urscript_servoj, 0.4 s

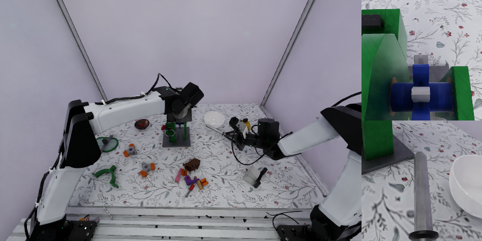R joints 13 105 35 45 -33 -28, 388 -213 82, 60 70 -39, 80 -57 19, 14. L joints -52 131 124 -53 -35 -45, 416 25 184, 69 3 -72, 4 -100 0, 10. Camera -74 2 598, 74 3 -67, 2 -100 -2
servoj([0.2331, 1.8326, 0.6035, 0.7787, -0.5680, -0.4941]) # right
rq_move(218) # right
servoj([-0.9150, 2.2841, 2.1601, -0.9218, -0.6032, -0.7802]) # left
rq_move(229) # left

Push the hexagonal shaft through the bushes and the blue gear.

servoj([0.2432, 1.9030, 0.6987, 0.9495, -0.6493, -0.8164]) # right
rq_move(255) # right
rq_move(255) # left
